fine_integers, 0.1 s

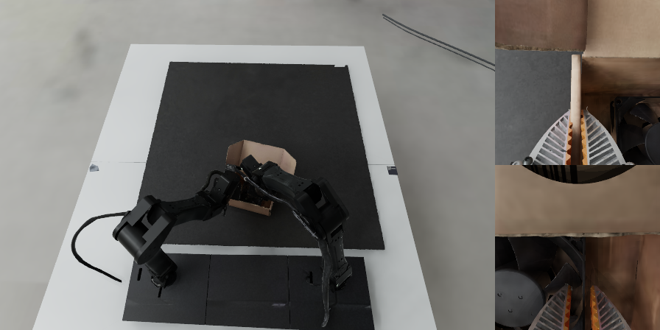R 308 -49 33, 10 -2 -99, -27 -96 0, 14. L 349 69 80, 71 -18 -68, -24 -97 0, 6. Camera -80 -14 1024, 47 3 -88, 2 -100 -2
30777,-4887,3332,30979,-4301,1620,1444,34911,6932,8045,27679,-3357,12125,616

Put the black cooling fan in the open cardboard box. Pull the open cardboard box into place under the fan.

30353,-5252,4147,30807,-4228,1253,1403,34877,6973,7984,27731,-3406,12042,3976
